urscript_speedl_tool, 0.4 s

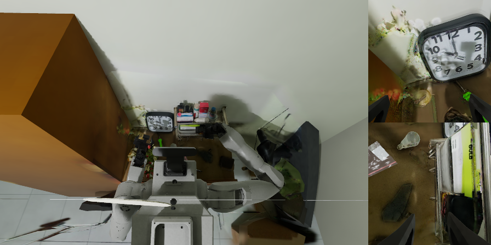R 152 1166 568, -41 87 26, 3 -27 96, 36. L -267 1199 547, 1 39 92, 94 32 -14, 89. Camera 1520, 1 87 49, 100 -1 0

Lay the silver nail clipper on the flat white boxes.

speedl(in_tool([-0.035, -0.092, 0.069, 0.08, 0.04, 0.10]), a=5) # right
rq_move(155) # right
speedl(in_tool([0.000, 0.000, 0.000, 0.00, 0.00, 0.00]), a=5) # left
rq_move(2) # left
